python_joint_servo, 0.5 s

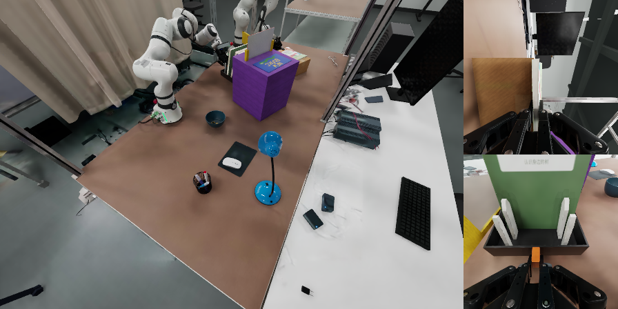R joints 108 57 -18 -67 -25 98 126, 77 148 102, 66 -26 -71, -37 -93 1, 15. L joints 42 30 13 -153 -101 83 91, 404 659 126, 91 -41 0, 0 0 100, 12. Camera 856 -1144 861, -29 51 -81, 87 49 -1
right.servo_j([1.881, 1.000, -0.312, -1.163, -0.430, 1.718, 2.207])
right.gripper.move(0.015)
left.servo_j([0.739, 0.517, 0.234, -2.678, -1.759, 1.450, 1.587])
left.gripper.move(0.012)

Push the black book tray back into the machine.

right.servo_j([1.881, 1.000, -0.313, -1.159, -0.432, 1.715, 2.209])
right.gripper.move(0.000)
left.servo_j([0.737, 0.332, 0.272, -2.696, -1.592, 1.459, 1.432])
left.gripper.move(0.000)
